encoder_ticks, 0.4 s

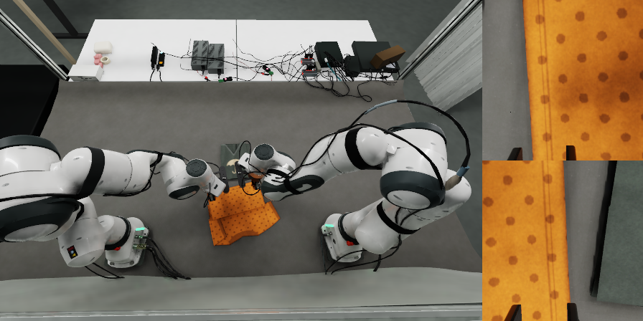R joints 37 14 21 -140 -8 155 -36, 238 -87 76, -1 5 -100, 98 21 0, 34. L joints -60 7 -4 -150 1 160 13, 188 119 71, 0 -5 -100, -98 -21 1, 33. Camera -63 -5 1060, 39 -2 -92, -2 -100 2
2471,2209,2291,456,1962,3808,1639,34,1361,2127,2000,341,2054,3866,2193,33

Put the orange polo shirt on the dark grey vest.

2471,2214,2289,459,1961,3806,1642,34,1362,2120,2000,335,2053,3865,2194,34
